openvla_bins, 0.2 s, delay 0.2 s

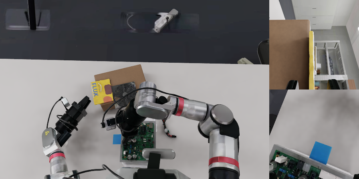R -54 176 1022, -40 58 71, -31 -81 49, 88. L -239 56 1210, 60 -75 29, -1 -36 -93, 33. Camera 1261, -1 -36 -93

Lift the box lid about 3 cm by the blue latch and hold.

117 134 135 151 147 107 255 128 128 128 128 128 128 92
